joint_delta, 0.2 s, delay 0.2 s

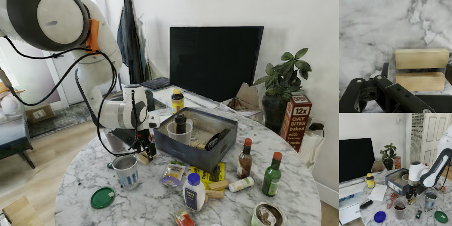R joints -5 42 15 -116 -26 157 34, 563 130 22, 1 1 -100, 7 100 1, 81. Camera 156 -416 590, 65 59 -47, 64 -76 -7

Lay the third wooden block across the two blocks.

R354409536459609445424484
